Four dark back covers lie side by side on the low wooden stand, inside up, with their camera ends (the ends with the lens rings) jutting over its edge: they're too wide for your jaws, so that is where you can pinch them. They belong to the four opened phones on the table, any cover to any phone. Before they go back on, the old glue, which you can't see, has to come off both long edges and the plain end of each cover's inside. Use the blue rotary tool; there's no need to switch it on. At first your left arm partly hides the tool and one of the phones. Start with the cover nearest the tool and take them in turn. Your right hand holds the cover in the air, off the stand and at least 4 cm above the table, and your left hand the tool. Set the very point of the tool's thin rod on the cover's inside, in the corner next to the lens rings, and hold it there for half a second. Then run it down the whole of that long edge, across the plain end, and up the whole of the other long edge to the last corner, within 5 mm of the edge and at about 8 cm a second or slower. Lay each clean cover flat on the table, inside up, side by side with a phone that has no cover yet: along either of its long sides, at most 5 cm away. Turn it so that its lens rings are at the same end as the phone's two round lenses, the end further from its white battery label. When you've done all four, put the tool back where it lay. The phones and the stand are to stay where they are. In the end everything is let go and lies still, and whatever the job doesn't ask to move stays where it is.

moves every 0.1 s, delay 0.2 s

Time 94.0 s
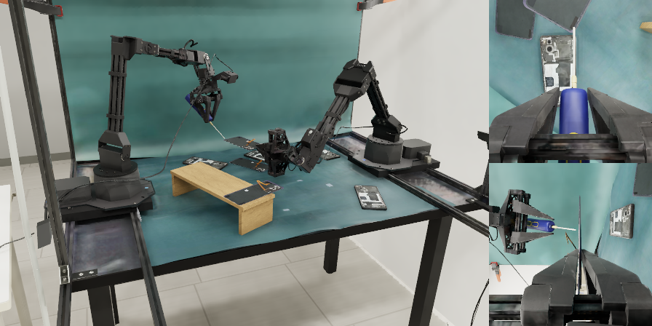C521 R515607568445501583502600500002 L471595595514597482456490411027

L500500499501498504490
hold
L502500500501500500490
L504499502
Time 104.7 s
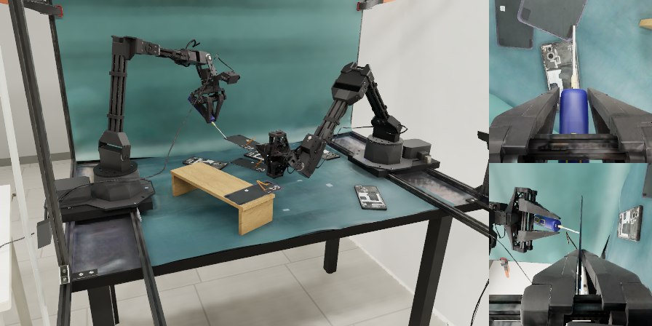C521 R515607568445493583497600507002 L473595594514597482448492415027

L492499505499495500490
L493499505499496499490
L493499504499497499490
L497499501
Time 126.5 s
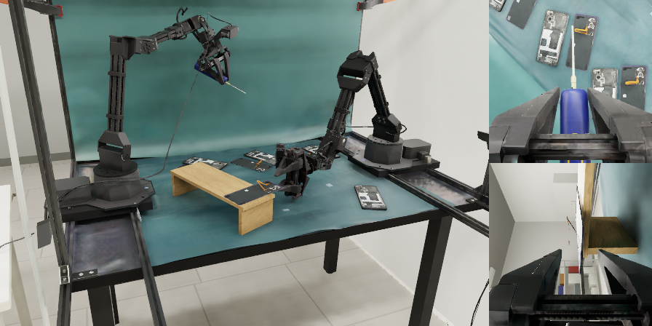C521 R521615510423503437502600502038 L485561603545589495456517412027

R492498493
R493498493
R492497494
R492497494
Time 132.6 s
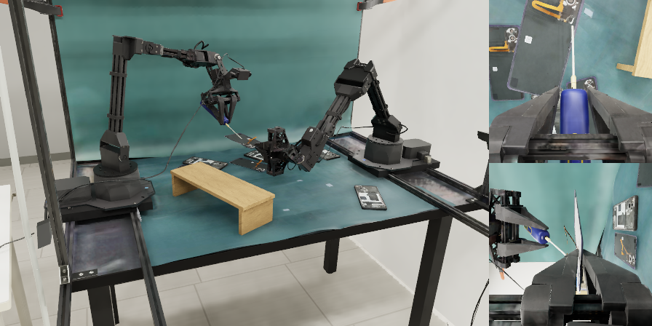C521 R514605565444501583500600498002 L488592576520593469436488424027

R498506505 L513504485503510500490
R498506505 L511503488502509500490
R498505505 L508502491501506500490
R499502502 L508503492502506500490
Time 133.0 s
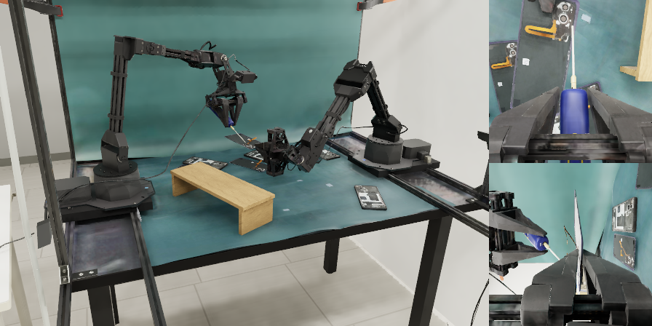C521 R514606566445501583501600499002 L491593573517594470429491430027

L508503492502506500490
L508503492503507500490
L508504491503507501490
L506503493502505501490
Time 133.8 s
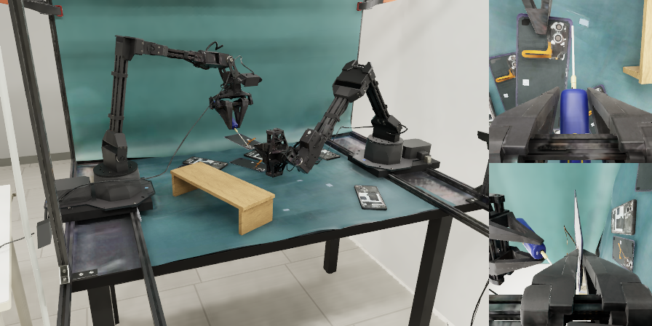C521 R513607567445501583501600500002 L494593570515595473424493435027

L503502497
L502502497
L501502499
hold
hold
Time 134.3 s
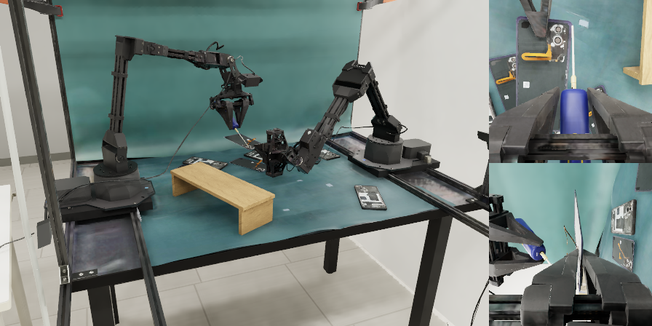C521 R513607567445501583501600500002 L494593569514595473424493436027

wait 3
L501502498500497503490
L501503496502493505490
L501503495503491507490
L502502494503491508490
L500501496502495505490
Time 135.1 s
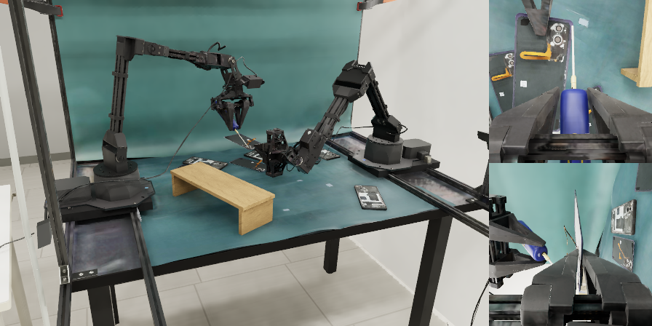C521 R513607567445501583501600500002 L495595568510597476430490429027

L500500498501498502490
hold
hold
hold
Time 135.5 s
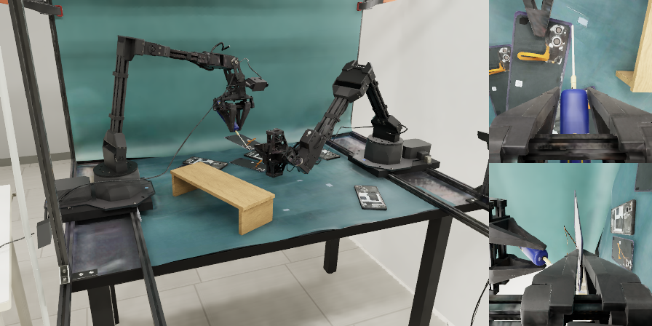C521 R514607567445501583501600500001 L495595567508597477433488427027

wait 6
L498500504
L496500507
L492499512501500499490
L489499517501501498490
L486500522
L485500523
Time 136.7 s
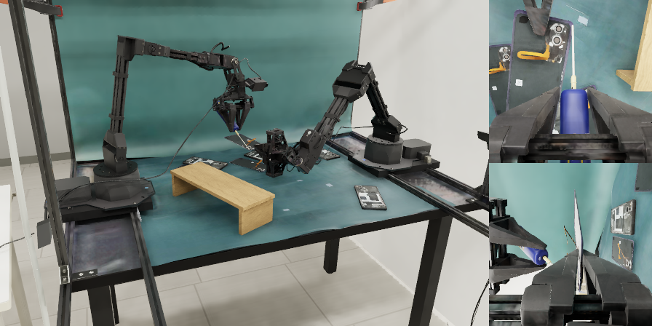C521 R513607566444500583501600500001 L493595570508597478432489428027

L485500520
L486499519500499498490
L486499519
L486499519500498498490
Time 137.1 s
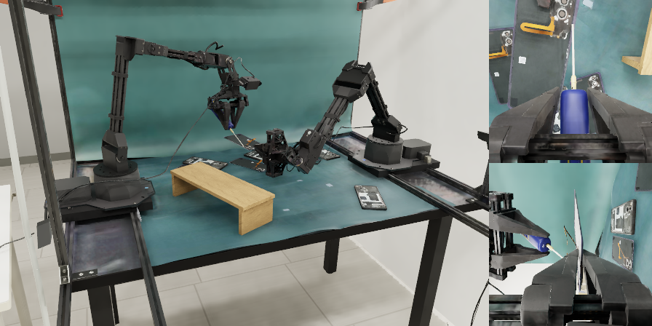C521 R513607566444501583501600500002 L488595576509597479432491427027

L485499519500496499490
L485499518500496499490
L485499518500495499490
L485499517500495499490
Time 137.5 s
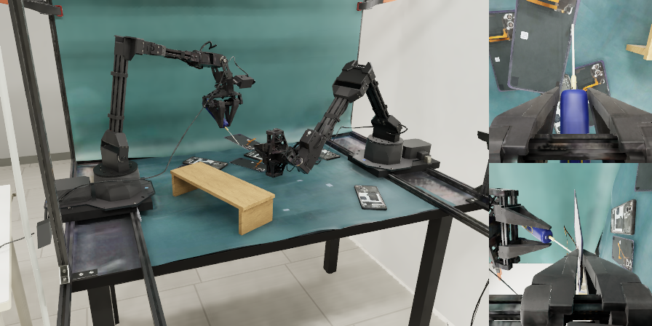C521 R513607567444501583501600500002 L484595582511597479435491425027

L485499517500494499490
L484499517500493499490
L484499516500492499490
L483499516500492499490
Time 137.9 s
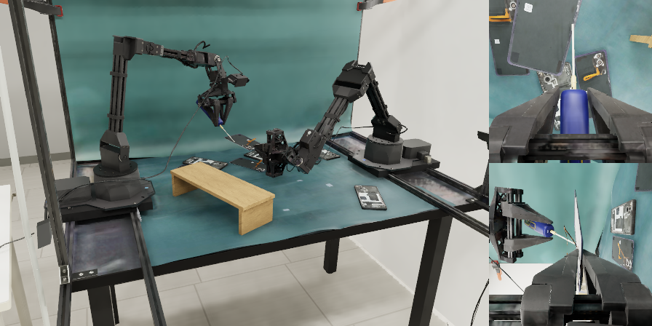C521 R513607567444501583501600500002 L479595587513597480440491420027

L483499515499491499490
L484498514499490500490
L489498509499493500490
L489499508499494500490
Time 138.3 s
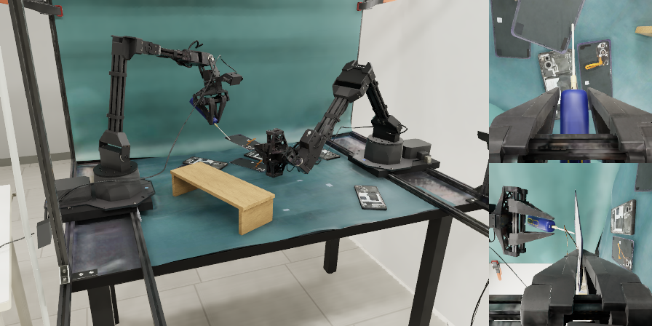C521 R513607567444501583501600500002 L474595592515597481448491415027

L490499508499494499490
L491499507499494499490
L491499507499494499490
L492499506499494500490
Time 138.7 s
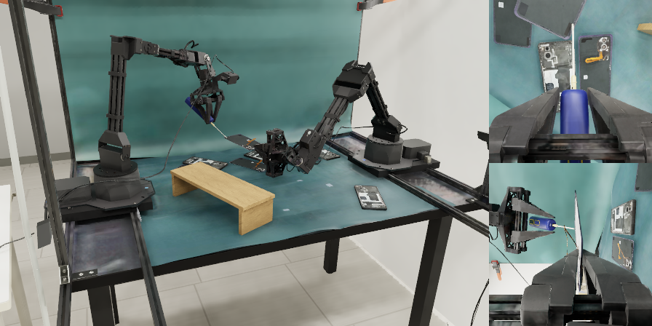C521 R513607567444501583501600500002 L472595593516597481453490412027

L493499505499495500490
L494499504500496500490
L494499505500497499490
L497499502
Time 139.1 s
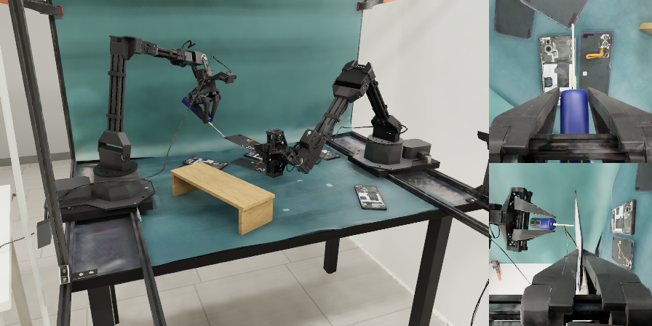C521 R513607567444501583501600500002 L470595595516597481457490410027

L500499500500499499490
hold
hold
hold
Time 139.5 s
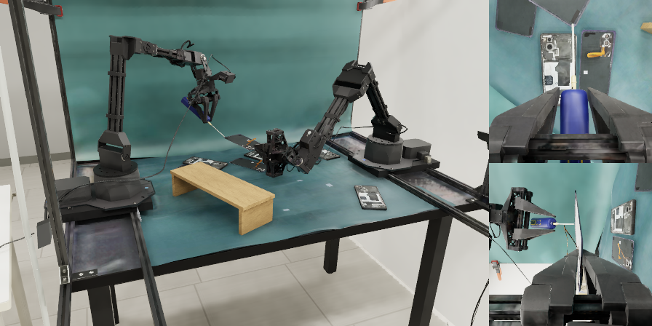C521 R513607567444501583501600500002 L470595595517597482458490410027

hold
hold
hold
hold
hold
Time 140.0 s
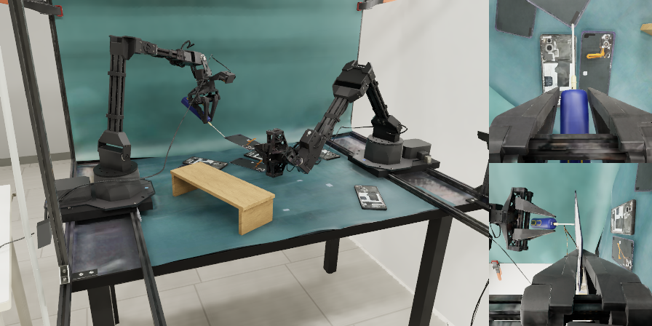C521 R514607567444501583501600500002 L470595595517597481459490409027

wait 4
L499498501
hold
hold
L501499500
L503499500501501501490
L507500502503500500490
L510500503504499499490
L514499505505499497490
L516499505506499497490
L516499505506499497490
L516499506506498497490
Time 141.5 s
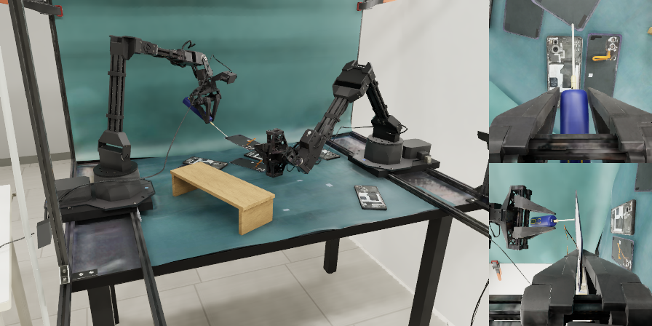C521 R514607567445501583501600500002 L473595597520597487461496408027

L516500506507499498490
L515499505507499498490
L512499503505500499490
L510499503504500499490
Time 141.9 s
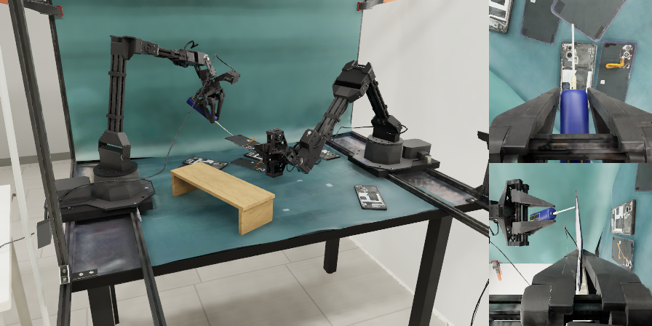C521 R513607567444501583501600500002 L478595599522597494463503407027

L510499503504500500490
L511499504505500499490
L509499503504501499490
L509499503504501500490
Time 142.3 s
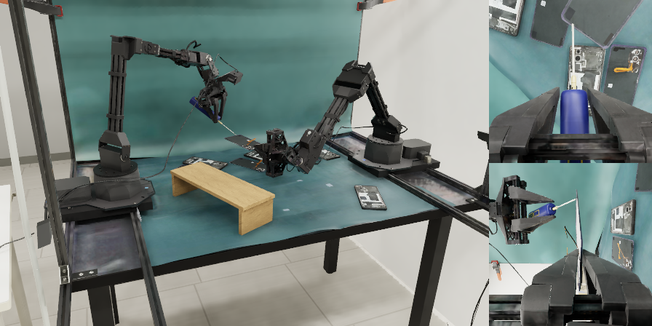C521 R514607567444501583501600500002 L479595600523597498464506407027

L509499504505500500490
L508499503504500500490
L506499502
L504499500
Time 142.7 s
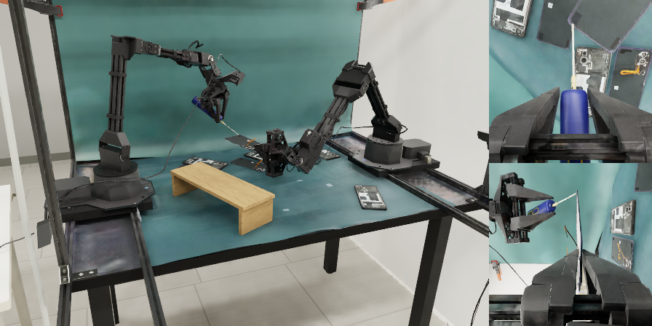C521 R514607567445501583501600500002 L481595601523597502464510407027

L504499501
L504499501
L503499501
L502499500
hold
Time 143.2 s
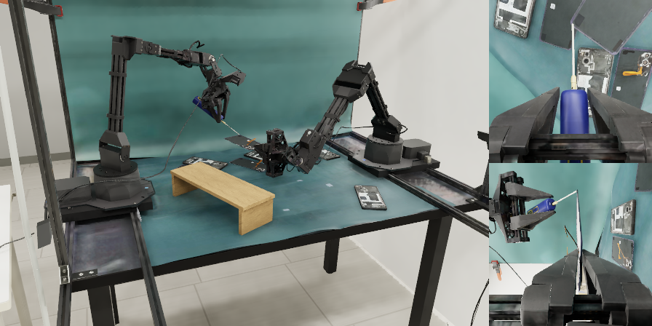C521 R513607567444501583501600500002 L482595601523597502464511407027

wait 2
L504499498500501500490
L506501495500502501490
L510500491501506501490
L511501489501509501490
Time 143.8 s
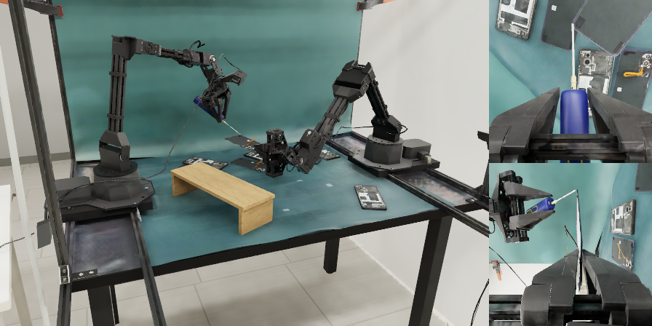C521 R513607567444501583501600500002 L483595601523597503463512408027

L513501488501511500490
L513501488501511500490
L512501488501510500490
L512501487501509500490
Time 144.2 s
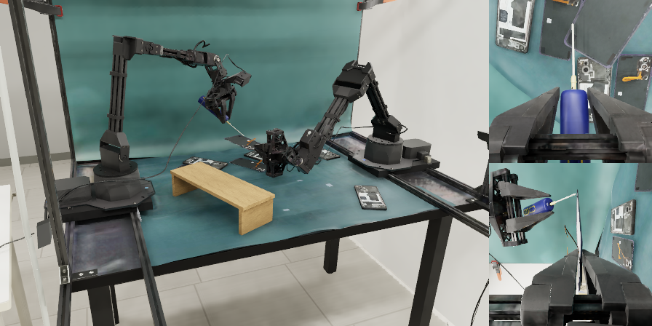C521 R513607567444501583501600500002 L487595597523597502453513413027

L513502486500508500490
L512502486500507500490
L512501486500507500490
L511502485499507500490
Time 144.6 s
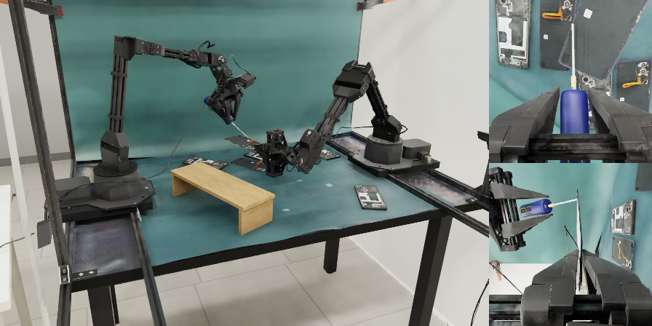C521 R513607567444501583501600500002 L492595592523597501445514418027

L511501485499506500490
L511501485499505500490
L511501485499505500490
L511501484499504500490
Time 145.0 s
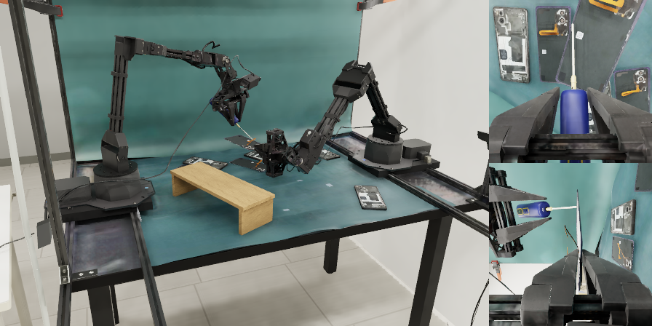C521 R513607567444501583501600500002 L496595587524597499439514422027

L511501484499503500490
L511502484499503501490
L511501483
L510501485
